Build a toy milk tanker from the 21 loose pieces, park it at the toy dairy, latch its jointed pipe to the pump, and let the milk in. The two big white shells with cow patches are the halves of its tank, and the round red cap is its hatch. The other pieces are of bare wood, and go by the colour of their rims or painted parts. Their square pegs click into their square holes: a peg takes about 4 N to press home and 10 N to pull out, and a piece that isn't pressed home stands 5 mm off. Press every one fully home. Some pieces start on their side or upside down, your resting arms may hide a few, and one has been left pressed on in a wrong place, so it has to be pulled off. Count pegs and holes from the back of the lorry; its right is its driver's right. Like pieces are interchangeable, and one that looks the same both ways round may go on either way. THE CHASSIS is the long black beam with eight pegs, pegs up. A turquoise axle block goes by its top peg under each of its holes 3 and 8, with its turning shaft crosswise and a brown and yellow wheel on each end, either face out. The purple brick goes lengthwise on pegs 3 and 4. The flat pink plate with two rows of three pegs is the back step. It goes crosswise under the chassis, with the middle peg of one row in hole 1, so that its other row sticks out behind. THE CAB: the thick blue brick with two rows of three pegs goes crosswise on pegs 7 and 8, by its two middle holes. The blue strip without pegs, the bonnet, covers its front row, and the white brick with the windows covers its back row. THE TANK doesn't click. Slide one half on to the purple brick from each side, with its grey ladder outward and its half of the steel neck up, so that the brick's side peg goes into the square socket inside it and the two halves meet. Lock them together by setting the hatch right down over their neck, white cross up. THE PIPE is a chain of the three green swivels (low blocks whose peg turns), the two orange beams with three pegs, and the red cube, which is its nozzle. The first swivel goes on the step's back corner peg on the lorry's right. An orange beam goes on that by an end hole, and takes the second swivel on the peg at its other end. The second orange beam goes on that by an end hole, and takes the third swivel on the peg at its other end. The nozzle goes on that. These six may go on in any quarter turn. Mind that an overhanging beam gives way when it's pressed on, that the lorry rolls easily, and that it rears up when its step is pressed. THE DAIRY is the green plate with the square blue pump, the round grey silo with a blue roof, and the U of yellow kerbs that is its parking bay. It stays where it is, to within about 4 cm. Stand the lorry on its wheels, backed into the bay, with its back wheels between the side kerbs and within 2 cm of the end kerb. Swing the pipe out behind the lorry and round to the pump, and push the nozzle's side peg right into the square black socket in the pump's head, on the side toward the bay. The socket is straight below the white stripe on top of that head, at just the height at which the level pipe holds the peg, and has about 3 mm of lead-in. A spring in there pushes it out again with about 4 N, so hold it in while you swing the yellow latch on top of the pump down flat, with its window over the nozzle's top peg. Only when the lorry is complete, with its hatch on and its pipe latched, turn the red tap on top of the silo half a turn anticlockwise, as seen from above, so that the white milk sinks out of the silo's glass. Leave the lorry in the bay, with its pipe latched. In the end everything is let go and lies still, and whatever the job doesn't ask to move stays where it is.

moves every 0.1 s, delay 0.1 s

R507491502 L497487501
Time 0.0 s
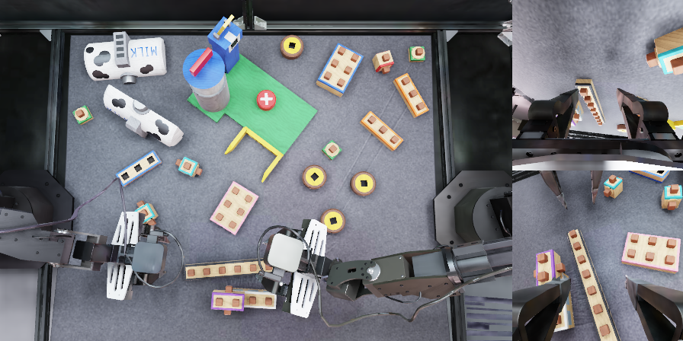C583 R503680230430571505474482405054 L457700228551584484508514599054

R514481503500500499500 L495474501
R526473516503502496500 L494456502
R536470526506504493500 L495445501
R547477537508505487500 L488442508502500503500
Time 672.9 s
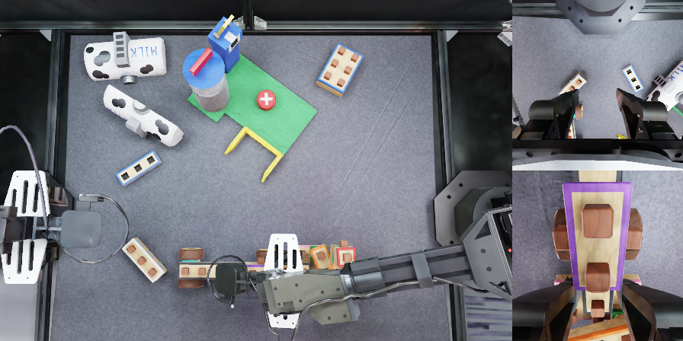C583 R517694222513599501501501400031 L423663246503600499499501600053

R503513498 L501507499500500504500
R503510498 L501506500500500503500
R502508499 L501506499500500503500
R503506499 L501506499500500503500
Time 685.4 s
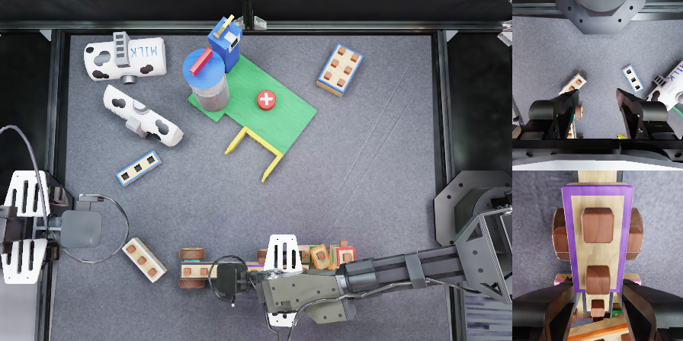C583 R517698222515599502501501400031 L423663246503600499499501600053

L501506500500500503500
L501506499500500503500
L501506499500500503500
L501506499500500503500
R501500500 L501506500500500503500
R502498500 L502506499500500503500
R503499500 L502506499500500503500
R504497500 L502506499500500503500
R504498500 L501506499500500503500
R504498500 L501506500500500503500
R504497501 L501506499500500503500
R504498500 L502506499500500503500
R504498501 L501506499500500504500
R504498501 L501506500500500503500
R503497501 L501506499500500503500
R504497500 L501506499500500503500
R505498501 L501506499500500503500
R504498501 L501506499500500503500
R505498501 L501506499500500503500
R504497500 L501507499500500504500
R504497500 L501507499500500504500
R504497500 L501506500500500503500
R503497501 L501506499500500503500
R505496501 L501506499500500503500
R506496500 L501506499500501503500
R506495501 L501506500501500503500
R507494500 L501506500500500503500
R506494500 L501506499500500503500
R505495501 L501507499500500504500
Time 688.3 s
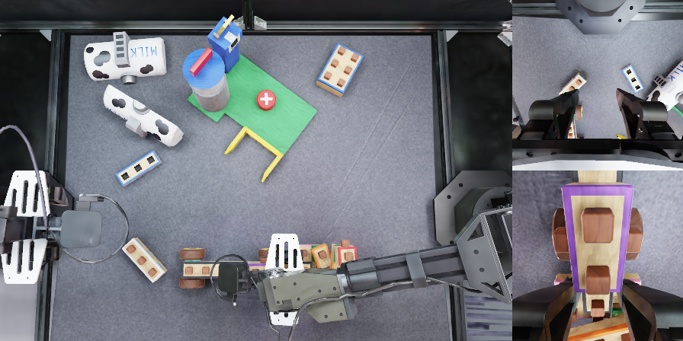C583 R519697223515599502501502400031 L423663246503600499499501600053

R504495500 L502506499500500503500
R504496500 L501506499500500503500
R503495499 L502506499500500503500
R503495500 L501507499500501504500
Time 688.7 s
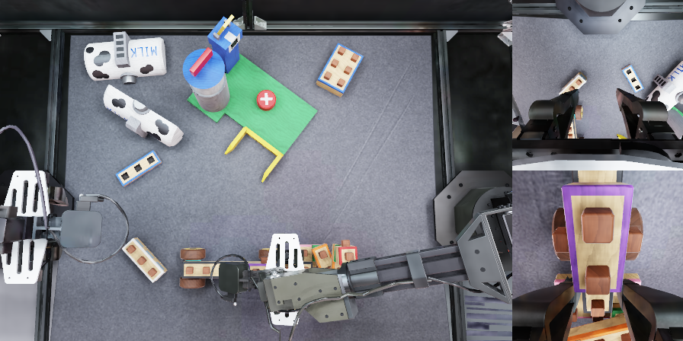C583 R519697223515599502501502400031 L423663246503600499499501600053

R503495501 L501506499500500503500
R503495500 L501506500500500503500
R504496500 L501506500500500504500
R504495499 L501506499500500503500
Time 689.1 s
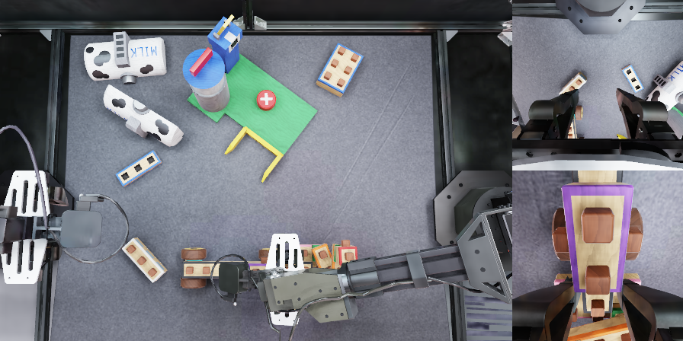C583 R519697223515599502501502400031 L423663246503600499499501600053

R502497500 L501506499500500503500
R502497499 L501506499500500503500
R502497500 L501506499500500503500
R502498500 L501506499500500503500
R502497501 L501506499500500503500
R502497499 L501506499500500503500
R502497499 L501506500500500503500
R502498500 L501506499500500503500
R502497500 L501506499500500503500
R502498500 L502506500500500503500
R502497500 L501506500500500503500
R503497500 L501506500500500503500
R505497499 L501506499500500503500
R506497499 L501507499500500504500
R506497498 L502506499500500503500
